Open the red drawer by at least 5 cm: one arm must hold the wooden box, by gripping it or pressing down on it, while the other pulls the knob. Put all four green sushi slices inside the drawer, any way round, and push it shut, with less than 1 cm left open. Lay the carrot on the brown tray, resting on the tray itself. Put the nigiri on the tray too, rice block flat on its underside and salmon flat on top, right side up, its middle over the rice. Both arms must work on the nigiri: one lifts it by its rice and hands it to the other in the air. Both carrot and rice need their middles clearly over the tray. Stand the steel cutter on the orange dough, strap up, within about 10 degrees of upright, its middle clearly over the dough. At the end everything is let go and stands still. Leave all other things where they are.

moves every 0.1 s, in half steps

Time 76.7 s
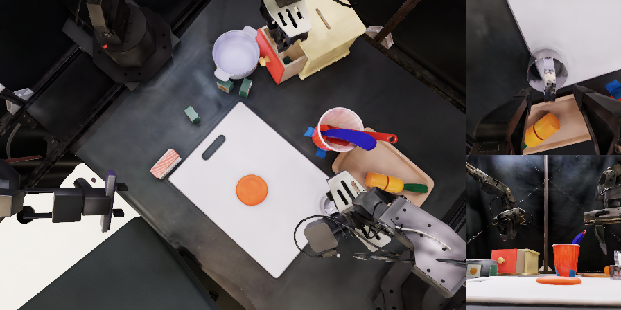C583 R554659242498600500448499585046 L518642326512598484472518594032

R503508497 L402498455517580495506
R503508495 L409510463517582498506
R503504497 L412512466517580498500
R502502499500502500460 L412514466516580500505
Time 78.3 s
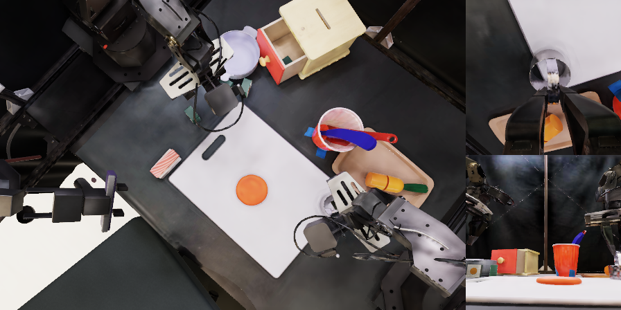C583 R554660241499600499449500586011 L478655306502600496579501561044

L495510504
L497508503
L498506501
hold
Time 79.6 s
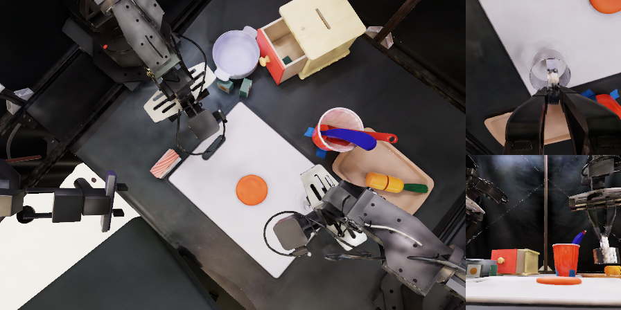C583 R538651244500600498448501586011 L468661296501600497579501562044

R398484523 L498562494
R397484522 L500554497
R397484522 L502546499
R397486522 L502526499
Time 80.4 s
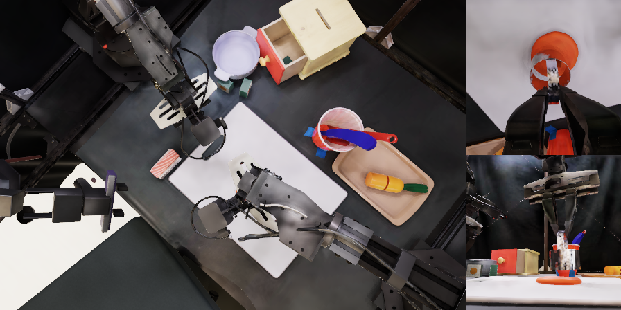C583 R508656249501600498448503585011 L468670296501600497579501562044

R474526510
R487506509502502506491
R490496506502502506491
R491492505 L502500499499500498460
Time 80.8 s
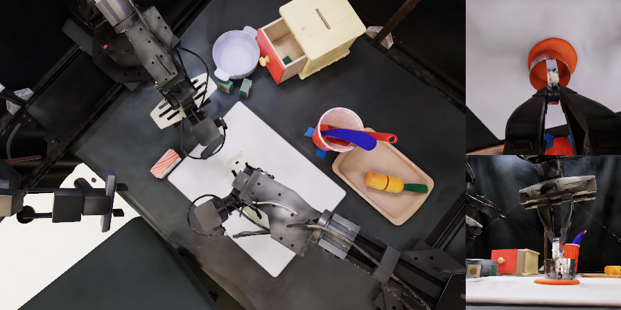C583 R506659250501600498448502585011 L468671296501600497579501562038

R493492504 L500500500499500498460
R494492505 L502498499499500498470
R494492505 L500498500500500500481
R493492504 L502498499500500500481
R493492504 L502498499500500500481
R493492504
R494492505
R493492504
R493492504
R494492505
R493492504
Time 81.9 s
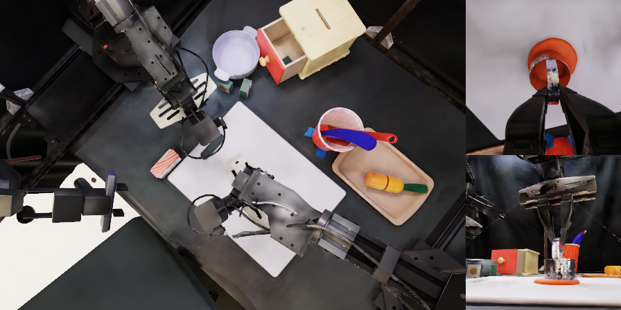C583 R506659250501600498448502586011 L468671296501600497579501562020

R493492504
R493492504
R493492504501500504533
R493492504501500504533
R493490504501500504524
R495486504503502503506
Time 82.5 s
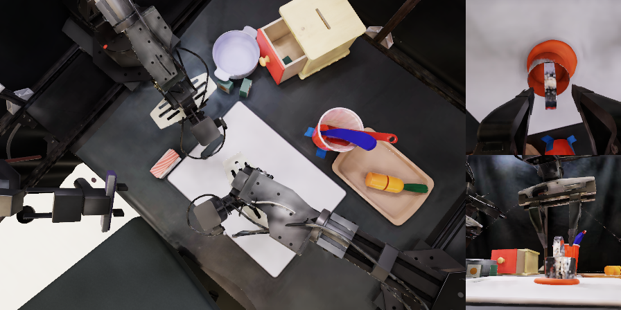C583 R506660250500600498448502586042 L468670296501600497579501562020

R497486505
R497488503
R497490503
R498460501 L503468503
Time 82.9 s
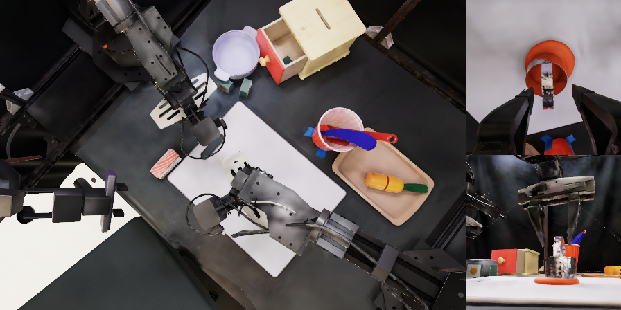C583 R505659250500600499449501586042 L468670296501600497579501562020

R498430501 L507436505
R500418500506524500500 L535408528504476502490
R500424503511550498500 L562398552508450503490
R510446502514570495500 L590412575511426504490
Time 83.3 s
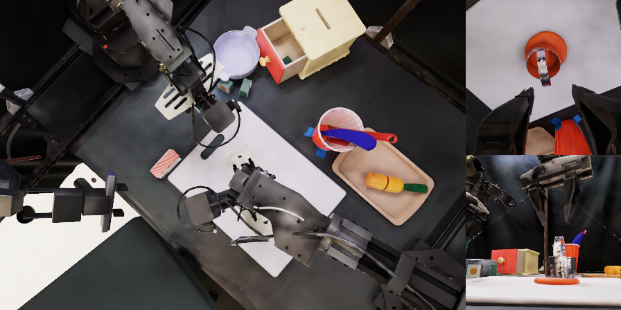C583 R506647251501600502468498595042 L475655301500600500566500575020

R517460504516578497500 L603428587514416504490
R524474509520582498500 L606444591517410501490
R527480513521582500500 L605452589520410501490
R532488512523580501500 L605452589520410498490
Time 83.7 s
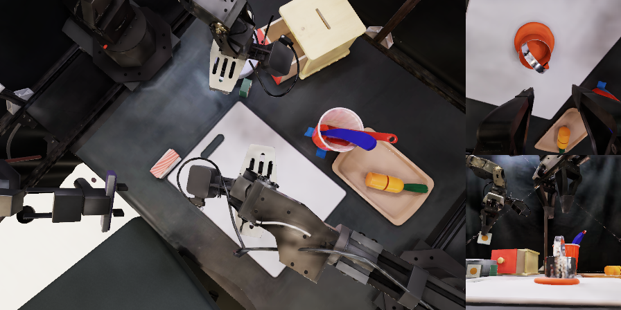C583 R509643252505599511514489598042 L492646314497600508523493597020

R536496508523580501500 L606452591520410496490
R536498508524580503500 L606452591519416494490
R533498511525580504500 L605454589519422494490
R533500511525580507500 L591474580516440494490
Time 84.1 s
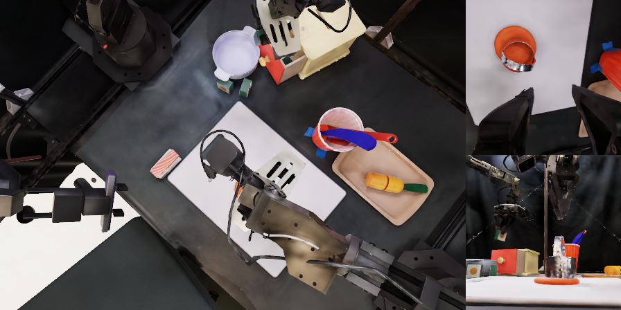C583 R515642253511597521567477570042 L513637331494598518466481592020

R535500512526580509500 L580492570513456494490
R536502511528578510500 L550518544509478498490
R536502511529576512500 L527534524504490499490
R535504509530576513505 L512526511
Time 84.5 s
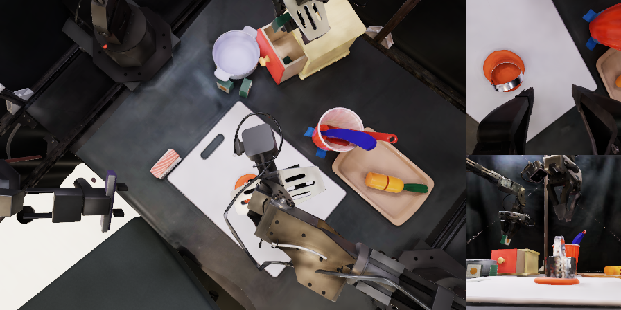C583 R520641255516594530594476523043 L522640338493597521454478586020

R537504512532576515505 L504514505
R537506512533574516500 L497506505
R539510514534574518500 L495506507
R544514514534570518500 L494506505
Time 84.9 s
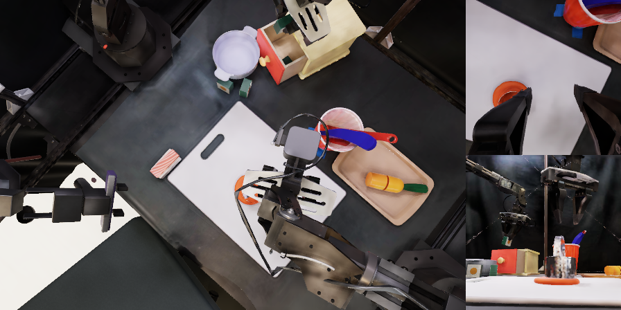C583 R525642256522590539595490470047 L523640338493597521453478586020

R549520516533566516500 L494506505
R544538514521540508500 L494504505
R537558512510514499500 L497502505
R526546509
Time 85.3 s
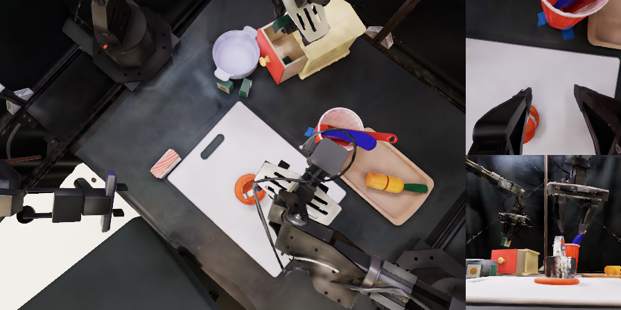C583 R529647257524587543586501449047 L522641338492597522453477585020

R519528507
R518516508
R517514507
R517514507
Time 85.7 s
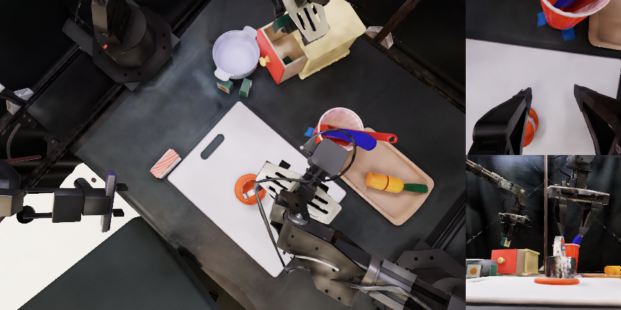C583 R530649258524587544586502450047 L522641339492597522453477585020

R517512507
R511510504
R507510502
R504506502
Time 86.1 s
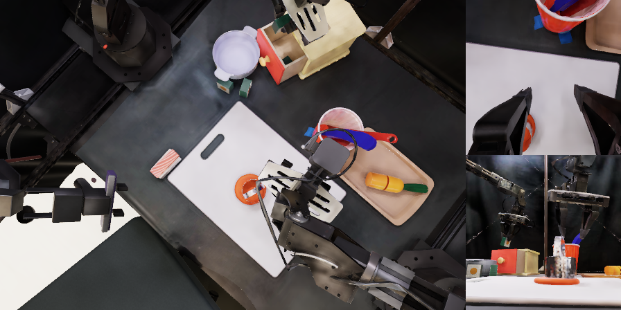C583 R531650258526586544586500449047 L522641339492597522453477585020

R503504500
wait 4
L502504499
L500510500
L500514500
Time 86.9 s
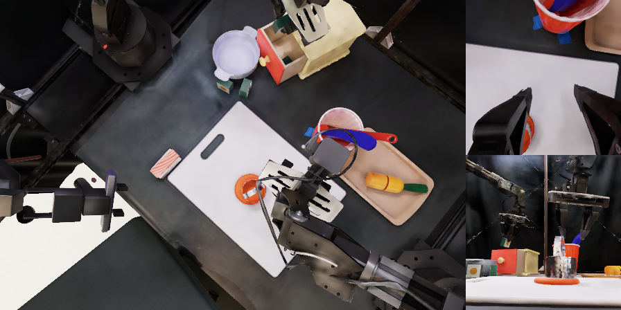C583 R532650258527586544586499449047 L522642339492597522453477585020

L500516500
L500518500
L500516500
L500518500
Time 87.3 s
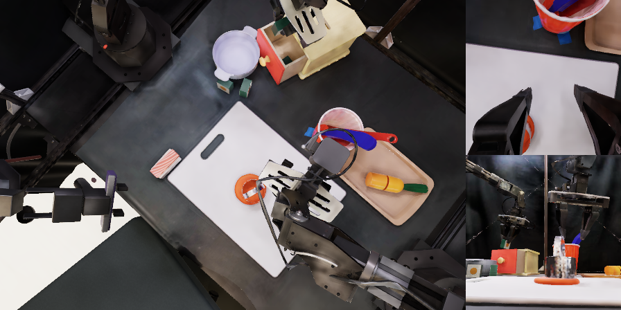C583 R532650258527586544586499449047 L522644339493597522453478585020

L500522500
L500522500
L500524500
L498524501
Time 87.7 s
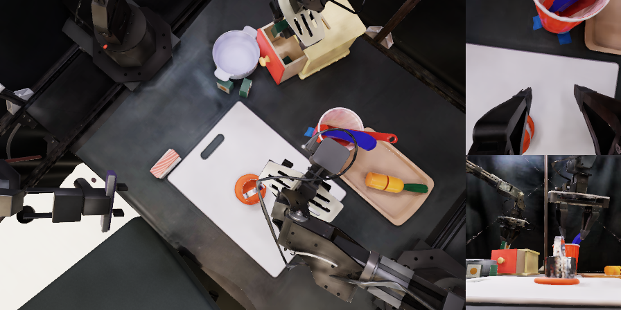C583 R532650258527586544586499449047 L522646339494597522453478585020

L498522501
L500524503
L500526503
L500524500
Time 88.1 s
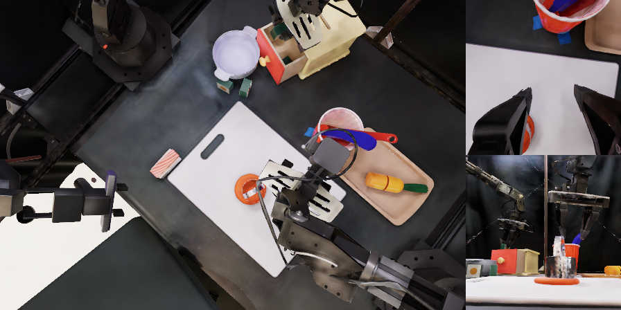C583 R532650258527586544586499449047 L522649339494597522453478586020

L498524501
L500524500
L498524501
L498524501
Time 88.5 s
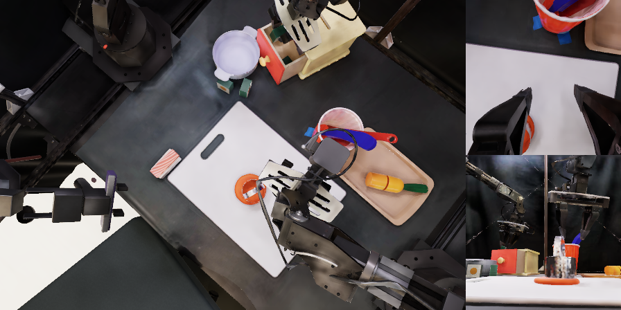C583 R532650258527586544586499449047 L522651339494597522453478586020

L498524501
L498524501
L498524501
L498526501
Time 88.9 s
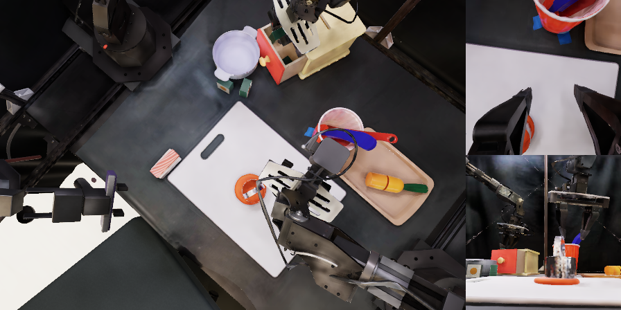C583 R532650258527586544586499449047 L522653339494597522453478586020

L498524501
L498524501
L497524503
L497524503
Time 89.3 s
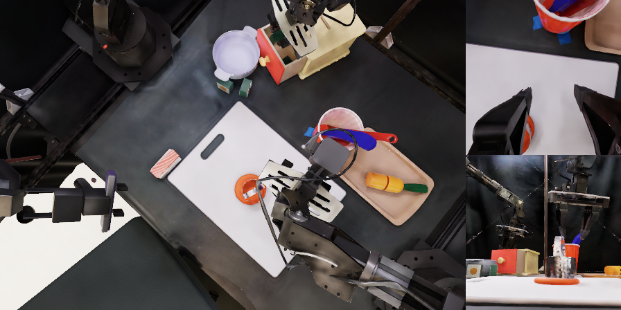C583 R532650258527586544586499449047 L522656339494597522453478586020

L497524503
L498524501
L498524501
L498524501
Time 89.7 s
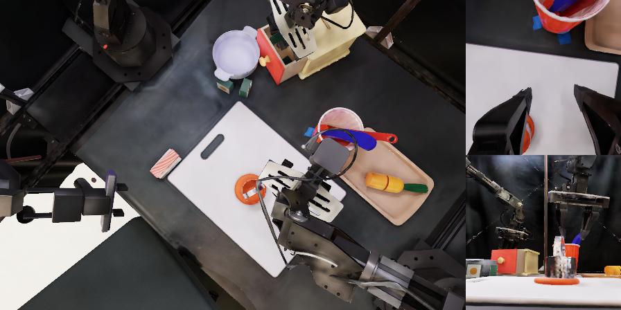C583 R532650258527586544586499449047 L522658339494597522453478586020

L497526503
L497522503
L498518504
L497512503
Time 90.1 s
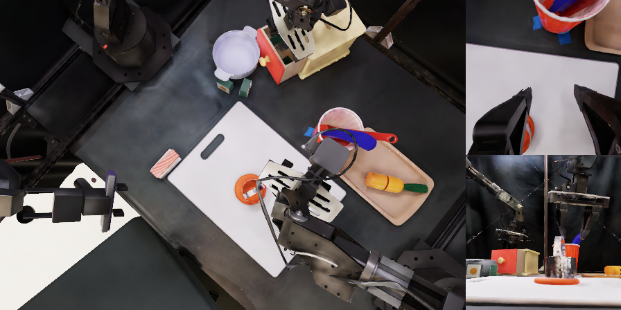C583 R532650258527586544586499449047 L522660340494597522453478586020

L498510501
L497510500
L497510500
L499506498
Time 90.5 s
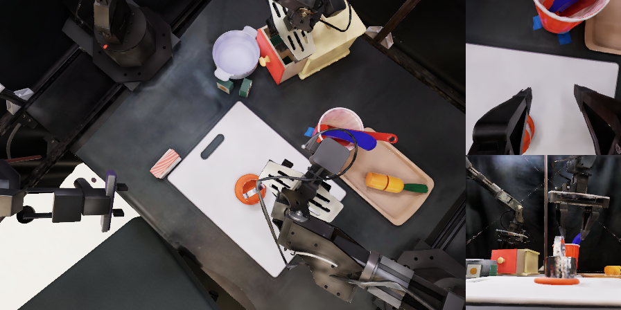C583 R532650258527586544586499449047 L522661340493597522453477585020

L497504500
hold
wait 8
L500500500500500500514
L501500502500500500512
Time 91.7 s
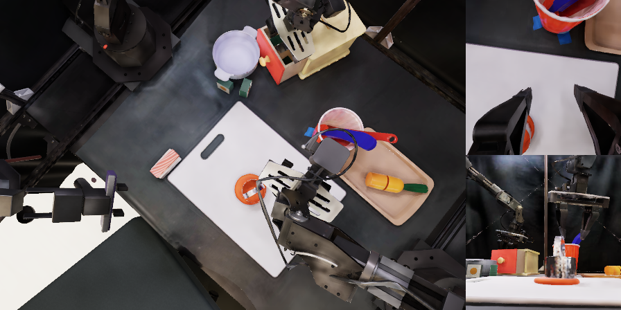C583 R532650258527586544586499449047 L521662340492597522453477585021

L500500500500500500510
hold
hold
hold
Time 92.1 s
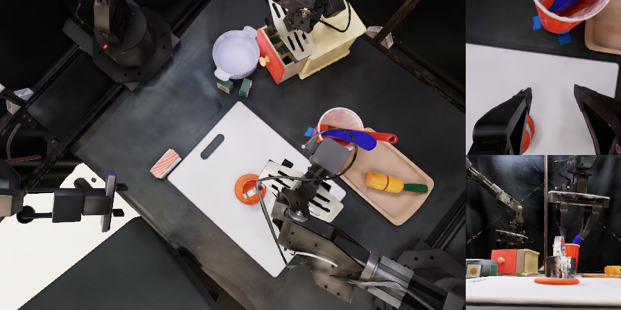C583 R532650258527586544586499449047 L521662340492597522453477585030

L506472498
L509444495
L509400489
L507366483
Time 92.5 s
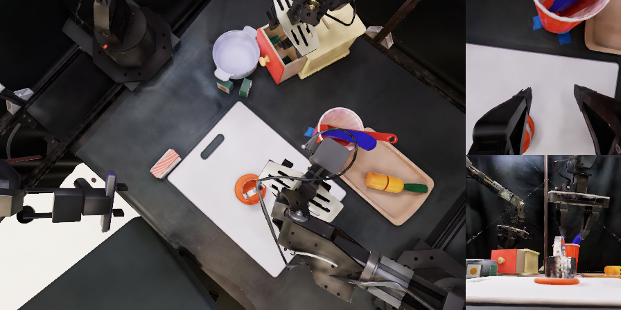C583 R532650258527586544586499449047 L521653340489597523452475584031

L478386448499482487500
L452420412500462482500
L434466385499446477500
L420496381499438477500
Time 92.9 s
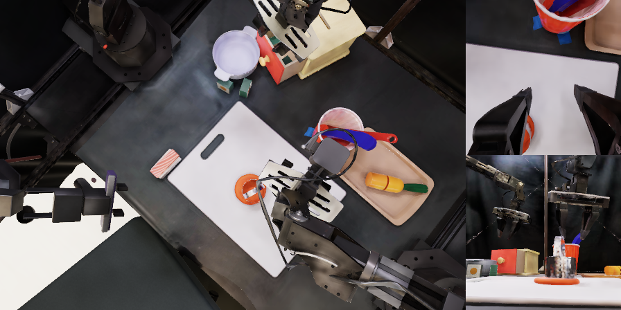C583 R532650258527586544586499449047 L513642327493597522428480567031

L429540400497436479505
L437570417497440479505
L458588446497456484500
L468590467498472489500
